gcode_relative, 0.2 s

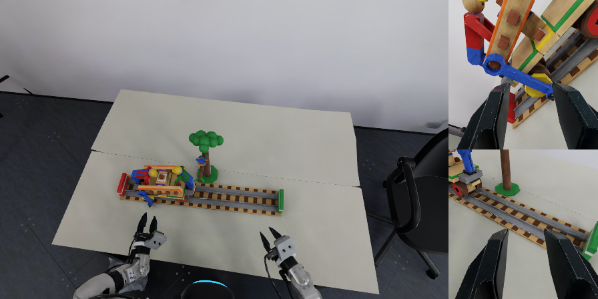R 268 -153 165, 80 53 -27, 55 -83 0, 30. L 301 249 94, 100 3 -9, -6 -61 -79, 36. Camera 49 -21 1073, 49 3 -87, 9 -100 1

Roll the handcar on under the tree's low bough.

T1 G91 G1 X0.0 Y0.0 Z0.0 A0.0 B0.0 C0.0 S29.5
T2 G91 G1 X3.9 Y16.4 Z-0.5 A7.4 B-1.1 C-0.8 S33.4
